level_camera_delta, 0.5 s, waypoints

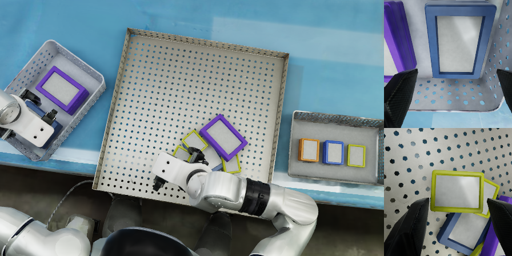R -16 908 99, -26 87 43, 43 -29 85, 57. L -371 885 192, -11 99 9, -60 0 -80, 78. Camera 966, 0 98 19, 100 0 0

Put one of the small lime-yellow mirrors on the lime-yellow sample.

R571493565525557510481 L500500500500500500501
